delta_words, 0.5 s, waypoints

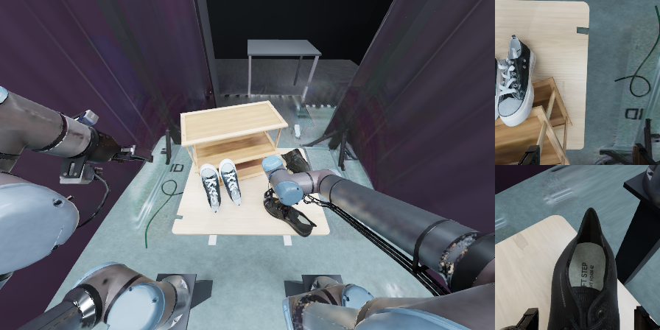R 218 675 242, 41 87 -29, -59 1 -81, 87. L -356 349 294, 0 89 45, -100 0 -1, 88. Camera 763, 0 79 62, 100 0 0

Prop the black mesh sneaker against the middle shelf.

R right 10 down 22 near 8 cw 1 close 41
